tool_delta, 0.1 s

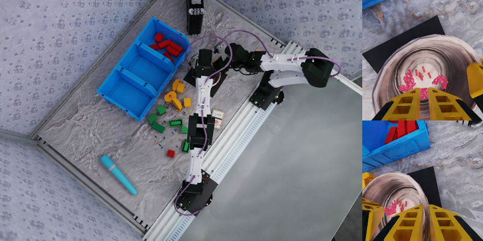R 169 1225 528, -65 72 26, 63 30 72, 6. L 114 1222 467, 8 94 33, 84 -24 48, 10. Camera 1290, 1 98 20, 100 -1 0

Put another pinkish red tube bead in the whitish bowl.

R500499500500500500495 L476479461500500487512
